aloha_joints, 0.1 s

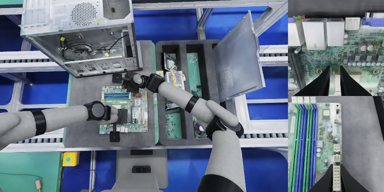R joints -47 26 -65 -90 20 28 -41, 491 73 21, 0 62 -78, 100 0 0, 10. L joints -91 36 -115 -108 -30 -16 -40, 324 92 28, -1 0 -100, 0 100 0, 14. Torso joints 671. Base. Camera 260 -39 770, 23 1 -97, -1 -100 -1
[-1.592, 0.631, -2.003, -1.878, -0.522, -0.286, -0.705, 0.16, -0.816, 0.452, -1.128, -1.573, 0.345, 0.489, -0.709, 0.12, 0.671, 0.000, 0.000, 0.000]

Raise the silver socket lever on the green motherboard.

[-1.569, 0.628, -1.990, -1.874, -0.539, -0.283, -0.709, 0.17, -0.816, 0.452, -1.128, -1.573, 0.345, 0.489, -0.709, 0.00, 0.671, 0.000, 0.000, 0.000]
